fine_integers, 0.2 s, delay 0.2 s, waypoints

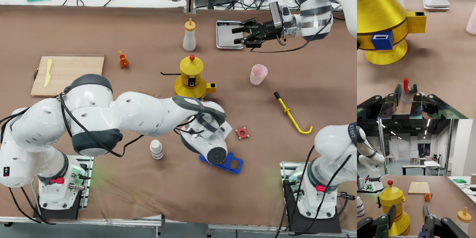R 506 -186 315, -7 98 -19, 100 7 0, 51. L 252 -92 27, 71 3 -70, 3 -100 -1, 23. Camera -285 17 1158, 44 2 -90, 3 -100 -1
50560,-18552,31534,-12887,-13837,-10611,5134,25221,-9213,2655,-28805,-419,-12000,2254

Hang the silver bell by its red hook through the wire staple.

50551,-18503,31549,-12886,-13839,-10587,5150,26347,-7431,10371,-28855,-534,-11994,7
